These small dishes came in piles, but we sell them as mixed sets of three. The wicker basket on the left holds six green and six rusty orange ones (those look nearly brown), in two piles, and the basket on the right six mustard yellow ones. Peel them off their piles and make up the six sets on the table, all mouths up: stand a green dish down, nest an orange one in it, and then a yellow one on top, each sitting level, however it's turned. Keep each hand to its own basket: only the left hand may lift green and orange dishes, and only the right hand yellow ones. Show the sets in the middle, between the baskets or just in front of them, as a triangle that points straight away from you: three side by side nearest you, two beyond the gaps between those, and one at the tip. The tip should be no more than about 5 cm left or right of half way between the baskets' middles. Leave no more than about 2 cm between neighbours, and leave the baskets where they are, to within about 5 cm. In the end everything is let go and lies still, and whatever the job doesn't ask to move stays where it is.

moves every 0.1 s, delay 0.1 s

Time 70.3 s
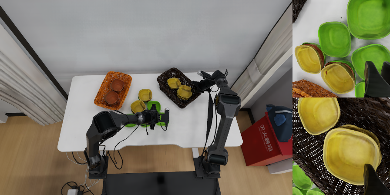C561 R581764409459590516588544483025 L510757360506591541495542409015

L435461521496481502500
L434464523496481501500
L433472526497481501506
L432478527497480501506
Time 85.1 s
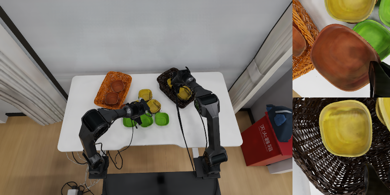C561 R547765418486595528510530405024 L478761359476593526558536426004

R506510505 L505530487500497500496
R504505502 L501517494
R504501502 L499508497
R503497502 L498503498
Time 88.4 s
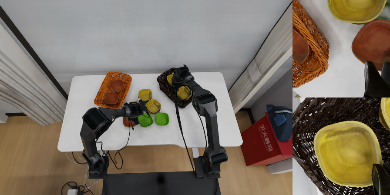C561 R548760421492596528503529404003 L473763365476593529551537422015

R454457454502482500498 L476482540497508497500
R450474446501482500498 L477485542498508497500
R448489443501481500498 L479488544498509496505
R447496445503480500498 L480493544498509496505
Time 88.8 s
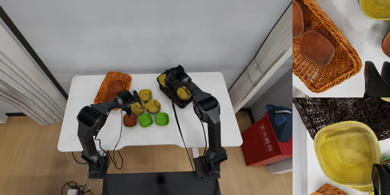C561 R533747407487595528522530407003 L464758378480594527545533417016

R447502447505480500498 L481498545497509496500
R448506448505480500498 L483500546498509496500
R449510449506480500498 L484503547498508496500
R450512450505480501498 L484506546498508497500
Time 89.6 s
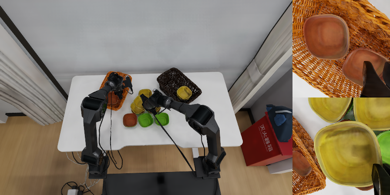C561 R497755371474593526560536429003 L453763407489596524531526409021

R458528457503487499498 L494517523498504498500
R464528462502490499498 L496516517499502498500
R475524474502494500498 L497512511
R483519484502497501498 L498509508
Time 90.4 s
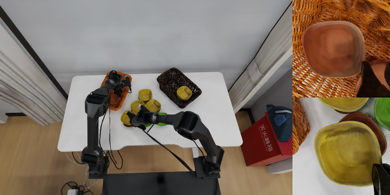C561 R480768353471592524571538441003 L451773414491598520528522406024

L499495506
L499495506
L500496505
L499497503
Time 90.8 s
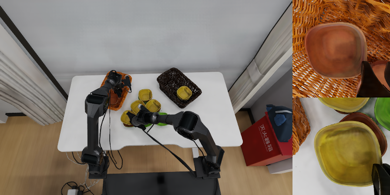C561 R480768353471592525571538441003 L451773415492597521528523407024

L500498502
hold
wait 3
R504513503 L497512503
R508525506501501502498 L494523507
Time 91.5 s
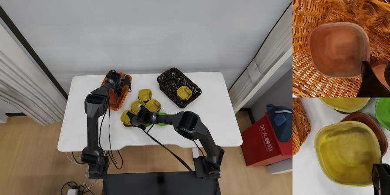C561 R480769353470592525571539442003 L451772416493597522528523407024

R508528505 L494524507
R507526504 L495521504
R503515502 L498511502
R501508502 L499505502
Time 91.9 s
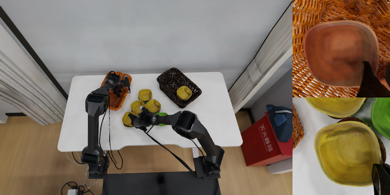C561 R482776354469591526570540442003 L449779417493597522529523407024

R502505501 L500502501499501500496
R502504501
R503503501500500499514 L500502498499500500487
R503502501500500499514 L499503497498500501489
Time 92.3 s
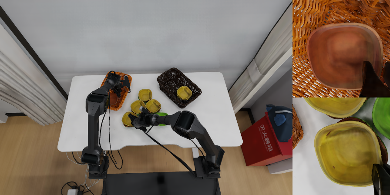C561 R481777354468591526570541442005 L449779419493597523528524407018

R507491501500501499510 L499504496498500501484
R511481501 L499503497499500501489
R523469505498505499500 L499501498
R534460510497509498500 L499500498
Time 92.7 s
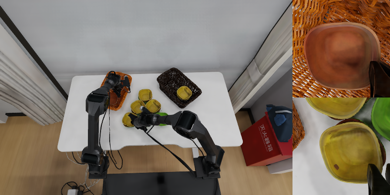C561 R482774355468591527570542442016 L449779418493597522528523407003

R545462516496513498500 L500483496
R551466519495515497500 L501465494
R555474522494517497500 L506443488
R556477522494518497500 L512428485
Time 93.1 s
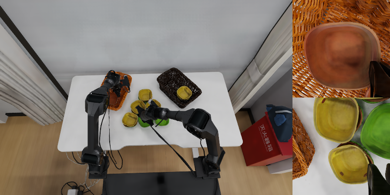C561 R495762361472592528561540432016 L448774417492598521528522407003

R557482523494518497500 L524428475503500500497
R558485523494519497500 L532434466503500500497
R558488524493519498505 L539451454503499500497
R558490524493520498505 L543465447
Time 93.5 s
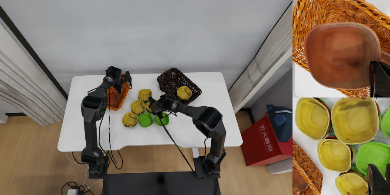C561 R513755370480594529546535419017 L455752408492597522528524407003

R558494524493520498500 L545482442503498501497
R558496524493520498500 L547492440503498501497
R557498525494519499500 L547502440504498501497
R555499526494518499500 L548507443505498500497
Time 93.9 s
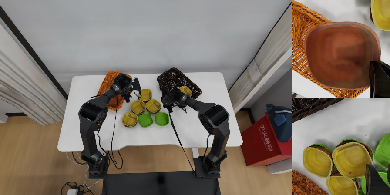C561 R532754380489596527527529408020 L469747388489597522529525407003

R553503527495517499500 L548513445505498499497
R552508527494517499500 L548517446505498499497
R550516526494515499505 L546523448505498499497
R548521524494514499505 L545528449505498498497
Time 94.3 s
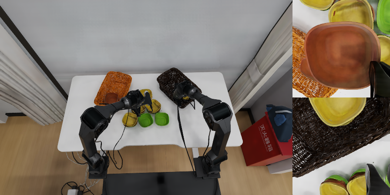C561 R550755390495597526508526404021 L484752369487596525530528409003

R538523519495511500500 L539533457504499498497
R528524514495509500500 L533537464503499499497
R515521509497505501500 L522532477
R507518506498502501500 L514527487
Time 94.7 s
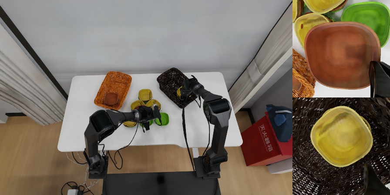C561 R562763396499598521496521402025 L496763354486595528531531410003

R502510504 L508516495
R500505503 L505507498
R499501502 L504502499
L504501499
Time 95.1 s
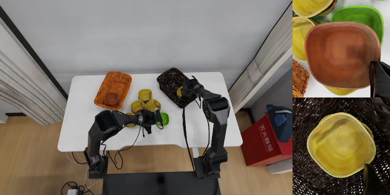C561 R564767397500598520495520402025 L497768352486595528532532411003

L504501499
L503501499
L502500499
L501500499
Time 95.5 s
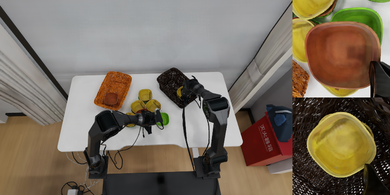C561 R563767397499598520495520402025 L498768352487595529531532411003

hold
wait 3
R504512501499507501500 L500504501497507498497
R509523503499514502500 L499509502493514497497
R508524503499513502500 L498512503491519496497
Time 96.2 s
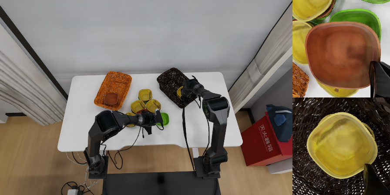C561 R564769397499598519492519402025 L498769352489595529528531409003

R506518503500508501500 L497512504489520496497
R503509501 L498514502493514497497
R501504499 L500517501496507498497
R501502498500501500495 L500520500498502498497
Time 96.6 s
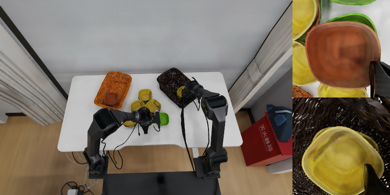C561 R565774399499598519483519403025 L498774353497598521510521403003

R501501498500501500495 L499521501
R501501498500501499487 L498515502
R501501498500501499490 L498509503
R501501497499500499485 L498505503
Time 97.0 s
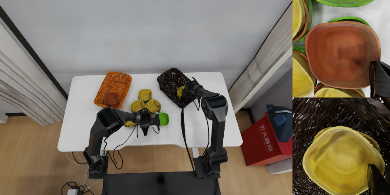C561 R565774399499598519482519403013 L498779352498598519509519402003

R500501498499499500489 L498503503
R500500498499499500494 L498501502500499501514
R500500497499499499495 L497500502500499501513
R500481496499499500495 L495488501500498500509
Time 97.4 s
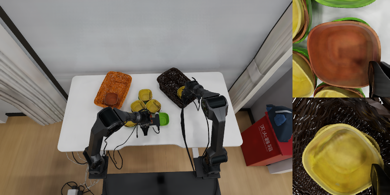C561 R566774399499598520482519404006 L498780352499598519509519402010

R500462495499498500495 L492475501
R497440492500492500495 L480460505499496500500
R494425492502486500495 L468451509498495501500
R486421487503481500495 L456452514498493501500
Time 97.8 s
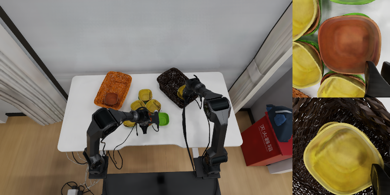C561 R566763396500598518487518403006 L496772354499598521511521403014

R480423480502478501495 L449456518497492501500
R467439467502475501495 L446463523497491501500
R456452458501473501495 L445467526497491500500
R445477452501472501495 L447471532498491499505
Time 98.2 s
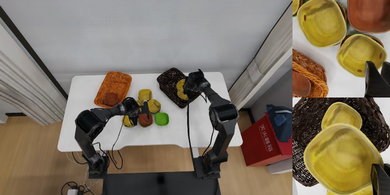C561 R560741390495598520511521403006 L479758361496598519520519404014

R442496449501471500495 L449474536498491499505
R441514451501471500495 L450482541498491499505
R440522457502471501495 L451488543498491499500
R440528465504472501495 L454504544498492499500
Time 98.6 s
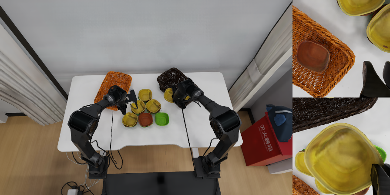C561 R542741372490598516542518411006 L462751374494598517532518407020

R440531469504473502495 L458517544498492499500
R440538473503475502495 L468534537498493499500
R441542475503476501495 L477545533498494498500
R447541479503480501495 L488544524500495498505
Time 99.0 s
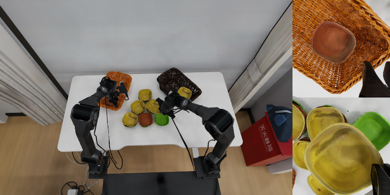C561 R523753361485598514566520428006 L447758387492599513541515410021

R453539483503483501495 L494539517500497498505
R466531490502489501495 L498527511501498498500
R476524496502493501495 L499520507
R484510502502497502495 L499510505
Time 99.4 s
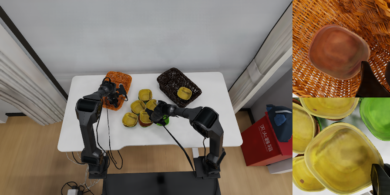C561 R511767354484598511578519440006 L446771391493599512543514411025

R488501504503498503495 L499505503
R490496505503499503495 L498502501
R491496505503499503495
R493496504
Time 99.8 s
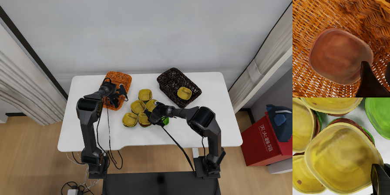C561 R509769354484598511578520441006 L446772392493599513543515411025

R493496504
R494497503
R496497502
R498498501
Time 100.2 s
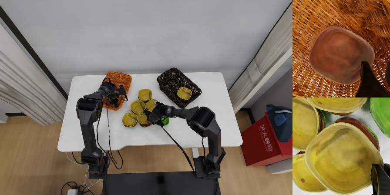C561 R508769355482598513578522442006 L445773392493599513543514411025

hold
hold
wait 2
R504512503502497500495 L500511501501493499500
R508525505504494500495 L500522502501487497500
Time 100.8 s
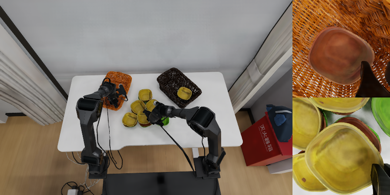C561 R508768355481597514579523442006 L445773392494599513544514412025

R509529504503494499496 L500523501501488497500
R509528501501496498495 L499517500500493498500
R508519500 L499508500
R507512500 L500503501
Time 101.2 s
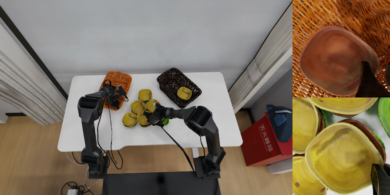C561 R508775356480597516581526448006 L445779393495599513553513417025

R507508499 L500501500501499500494
R507507499 L500500500501499500494
R507506499499500498514 L500499500500499500486
R507505499499500498512 L500499500500500501489
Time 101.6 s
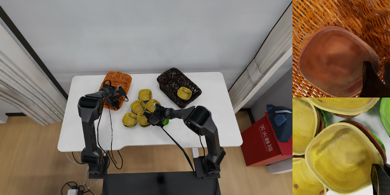C561 R508776356479596516581526448007 L445780393495599513554514417017

R509497499499500498508 L500499500500500501485
R510488499 L499499500500500501490
R517476503498505499500 L499498500500500500493
R524467507498510499500 L499498499500500500493
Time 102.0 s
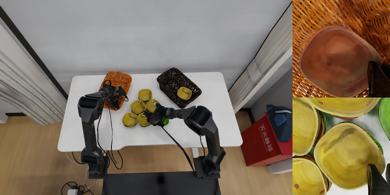C561 R509774357479596517581527448016 L445780393495599513555514418007

R533467512496516499500 L500481498500501500493
R538469515495519499500 L501465497
R540475517495521500500 L505446491500502501494
R539478518496522500500 L510436486501503501495
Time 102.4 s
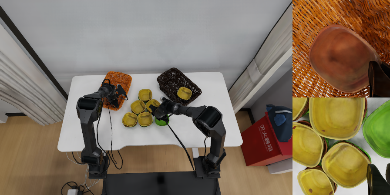C561 R518764363482597519573526437016 L445774392494599514555515418005

R537482519496522501500 L522434477502505501500
R536484519496522501500 L531437471502506501500
R535486520496521501500 L541449464502506502496
R533487520496522502500 L546460457502506502496
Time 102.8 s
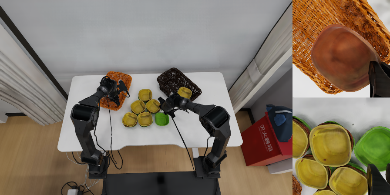C561 R529759370486597520556525421016 L451753386494598517552517416004

R533488520496522502500 L552473455502506503496
R532489520496522502500 L556481456502506503496
R533491520496522502505 L560490460503506503496
R533493520496522502505 L561495462503506503496
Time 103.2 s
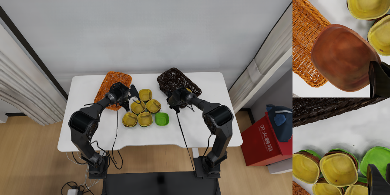C561 R540755378489597521536524410017 L469744372492598519545521413004

R533496520496521502500 L563502466503505503496
R534500520495521501500 L565506470503505503496
R534505521495521501500 L567512476504505503496
R535508521495522502500 L568515479504506502496
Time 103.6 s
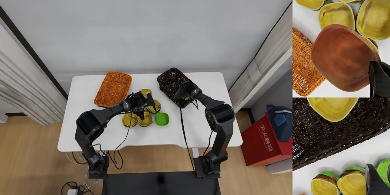C561 R550754386492597522515523404021 L490745361491597523538525411004

R535514522495522502500 L568521483504505502496
R535519522495522502500 L567525486503505502496
R529526519495520502500 L563533491503505502496
R523531515495517502500 L559538494503505502496
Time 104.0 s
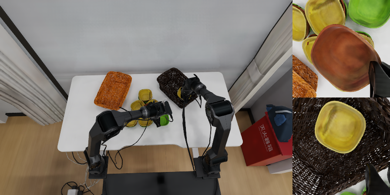C561 R562758395496598521492520402021 L513753355490596527532529410004

R514530509496513502505 L544540497503504502496
R507526507498510501505 L533539498502504501496
R502519505499507501500 L520531500502503500496
R501514504500504501500 L514524501
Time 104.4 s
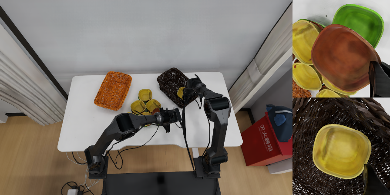C561 R566768397498599517479516403025 L525767354487595528528531409004

R501508503 L510512500
R501504501 L508503500
R501502500 L507499499
R502502499 L506498499
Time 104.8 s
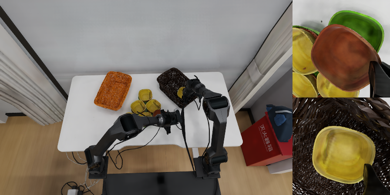C561 R566770398498598518477517404025 L526772354487595529527532409004

R502502499 L506498499
R502502499 L506498499
R501502499 L505499499
R501502499 L504499500
hold
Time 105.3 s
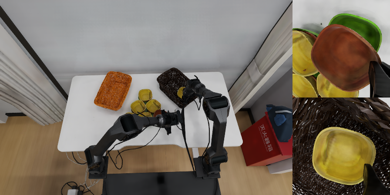C561 R566770398498598517477517404025 L527772354488595530527532409004

hold
hold
hold
R501511503499500501500 L504513501505500504496
R502522506499500502500 L509526502510500508496
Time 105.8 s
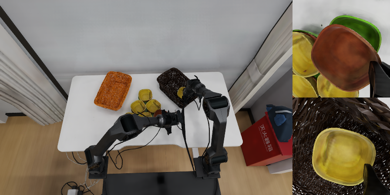C561 R567771398498599517477516404025 L528772354489594531526533409004

R502521507 L507528501509500508496
R501515507 L501523500505499505496
R500505506 L497512501502498503496
R500501505 L497505502
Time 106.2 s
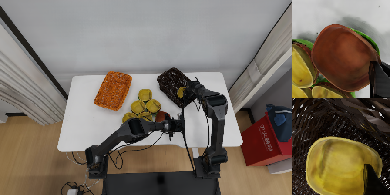C561 R567777399497599515476514404025 L531780354483591538523541412004

R499499503501499501495 L498501502
R499499501501499501495 L498500501
R499499500501499500487 L497499501500500500514
R499499499501499500489 L497498501500500501512
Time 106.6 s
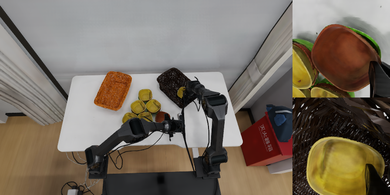C561 R567778399496599516476514404019 L531781355483591539524542412005

R499499498500499500484 L496490499500500501509
R499499498500499500489 L495481497
R499499498500499500495 L486468495500499500500
R499500497499499500495 L478460492
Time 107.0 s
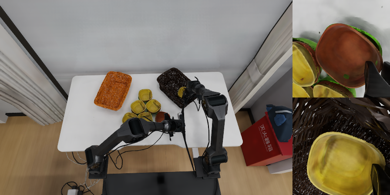C561 R567777400496598517476516404006 L531778355484590539524542413015

R499485495 L467460492498498501500
R499469494 L461462493498497501500
R496456491501489500496 L455467494497497501506
R493448489502480500497 L450470497497496501506
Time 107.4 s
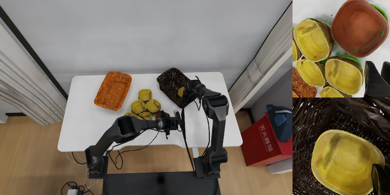C561 R567773399496598517477515404004 L522765353484591539526542413016

R489451487504473500497 L447474499497496500507
R487457483503471500497 L447477501498496500500
R485465480503470500497 L447481502498497499505
R483469479503469500497 L447484502497497499500
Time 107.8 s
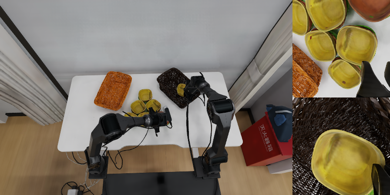C561 R565758396491598519503519402004 L506755353482591538530541414025

R480474477503469501497 L446487504497497499505
R478477476503469501497 L445489505497497499500
R477483474503469501497 L445492505498497498506
R476487474503469500497 L445495506498497498500
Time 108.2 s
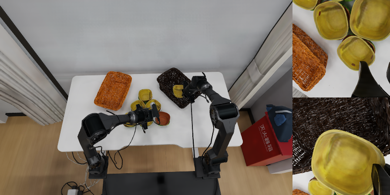C561 R560751389484597518535522409004 L488750355482592536533540414031

R475493473504469500497 L445498507497497498505
R475497473504469501497 L445500508497497499500
R476503474504469501497 L445502508497497499505
R476506476505469501497 L446504508498498499500
